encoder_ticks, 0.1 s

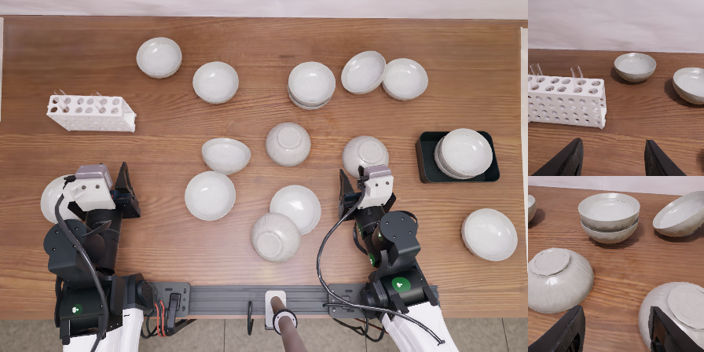R joints 13 27 0 10 3 2, 258 -192 129, 94 19 -30, 19 -98 -1, 39. L joints 9 12 12 -14 3 3, 241 277 194, 97 10 -24, 10 -100 -2, 39. Camera 59 -4 785, 28 -1 -96, 1 -100 1
2200,2357,2051,2158,2080,2065,39,2149,2183,2186,1889,2077,2077,39

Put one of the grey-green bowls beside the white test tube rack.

2258,2606,2137,2362,2126,2119,38,2262,2311,2329,1730,2169,2168,38
